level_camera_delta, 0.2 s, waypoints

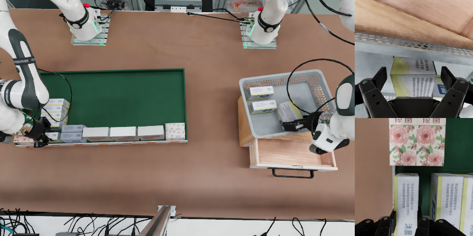R -587 949 227, 0 100 1, -4 -1 100, 33. L 462 804 253, -11 94 33, -95 0 -30, 88. Camera 1071, 0 95 32, 100 0 0

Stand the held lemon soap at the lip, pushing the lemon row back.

R505459496501501498541 L500500500500500500458
